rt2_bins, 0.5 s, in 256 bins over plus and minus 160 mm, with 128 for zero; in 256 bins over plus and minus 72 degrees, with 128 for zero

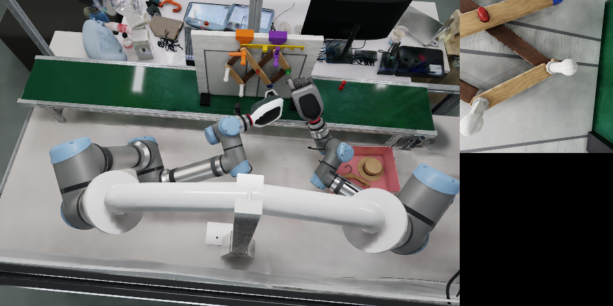R 664 -164 469, 68 72 -13, -1 18 98, 14, tips -36 114 196, -34 144 197, -24 122 123, -46 121 109, -64 115 91. L 628 -103 355, 69 -5 -73, 17 -96 23, 14, tips 40 114 192, 37 144 194, 26 121 119, 47 120 105, 66 113 87. Camera -203 24 1623, 40 3 -92, 8 -100 0

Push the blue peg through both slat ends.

0 128 128 128 128 128 128 255 128 128 128 128 128 128 128 128 128 128 128 128 128 128 128 131 128 128 128 128 128 255 128 128 128 128 128 128 128 128 128 128 128 128 128 128 128
